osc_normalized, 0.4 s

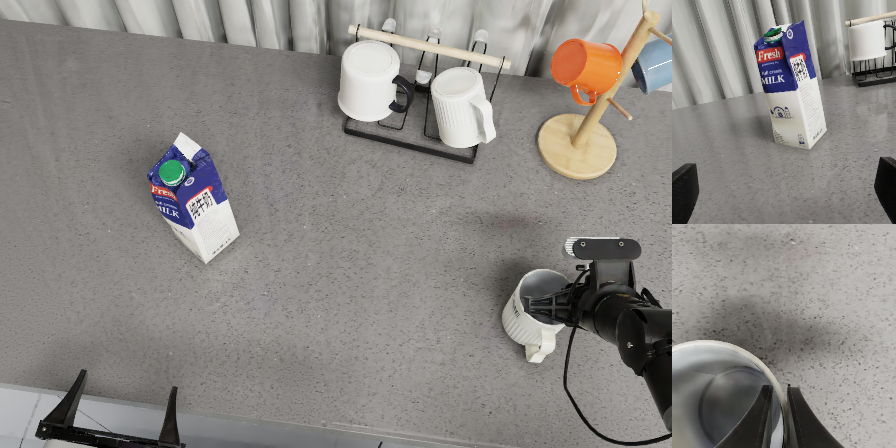R 367 -256 87, 54 7 -84, 10 -99 -1, 8. L 180 289 119, 100 -3 -1, -3 -98 -17, 100. Camera 12 40 866, 49 3 -87, 9 -100 2

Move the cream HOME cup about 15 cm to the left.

[0.071, 0.218, 0.213, -0.011, 0.006, 0.124, 0.97, 0.000, 0.000, 0.000, 0.000, 0.000, 0.000, -1.00]
